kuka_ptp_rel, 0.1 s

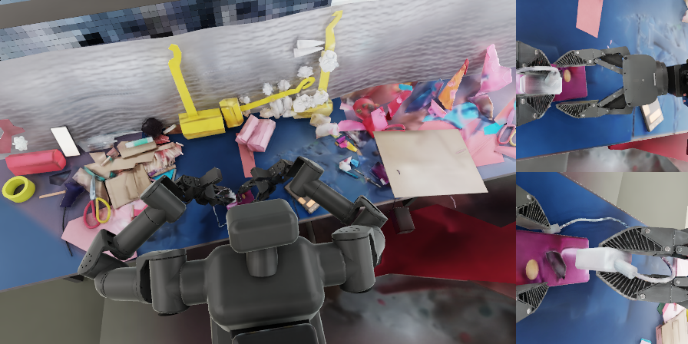R joints -30 -31 45 -102 -3 24 71, 366 46 28, -22 73 -64, 96 28 0, 62. L joints -23 54 -30 -139 20 63 -52, 353 89 99, 11 -63 -77, -99 -17 0, 22. Camera -137 9 1206, 47 -3 -88, -11 -99 -2

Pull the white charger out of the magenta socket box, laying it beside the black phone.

R: PTP_REL {A1 0.08, A2 -0.01, A3 0.00, A4 -0.17, A5 -0.05, A6 -0.27, A7 0.01}
R: GRIP(29.1)
L: PTP_REL {A1 -1.24, A2 -0.67, A3 0.99, A4 -0.38, A5 1.29, A6 2.38, A7 -0.78}
L: GRIP(0.0)
